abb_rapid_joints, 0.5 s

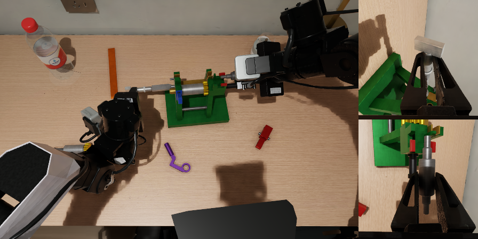R joints 24 107 -95 38 16 -69, 391 -119 169, 36 50 -79, 91 -1 41, 18. L joints -35 110 -38 -55 26 -97, 412 129 98, 90 -14 -41, 42 -1 91, 11. Camera 100 56 683, 37 -4 -93, -12 -99 0
T_ROB_R: MoveAbsJ [23.8,106.9,-94.8,38.4,16.4,-69.1], vmax, fine, tool0;
T_ROB_R: g_MoveTo 17.9;
T_ROB_L: MoveAbsJ [-34.6,110.2,-38.4,-55.1,25.8,-97.3], vmax, fine, tool0;
T_ROB_L: g_MoveTo 11.3;

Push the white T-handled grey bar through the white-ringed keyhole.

T_ROB_R: g_MoveTo 0.0;
T_ROB_L: MoveAbsJ [-36.7,111.9,-40.6,-54.4,27.2,-98.2], vmax, fine, tool0;
T_ROB_L: g_MoveTo 0.0;
